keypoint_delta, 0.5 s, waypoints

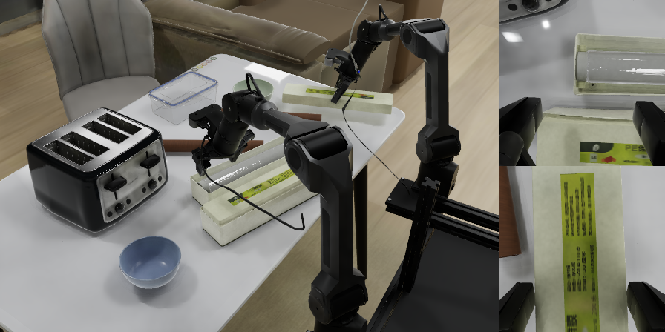R 272 866 1533, -35 93 8, 27 2 96, 70. L -75 779 1051, -28 90 33, 78 1 62, 71. Camera 939, 0 60 80, 100 0 0

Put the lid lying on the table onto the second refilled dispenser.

R442408468475481500440479478 L499488499492496505499496510
